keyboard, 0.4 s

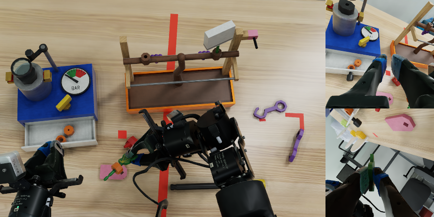R -67 810 179, -84 52 -14, 48 60 -65, 4. L -198 714 178, 11 35 93, 91 -40 4, 7. Camera 910, 0 94 33, 100 0 0

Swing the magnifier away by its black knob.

R> x4 L> a19 f3 w53 k6 q5 j8
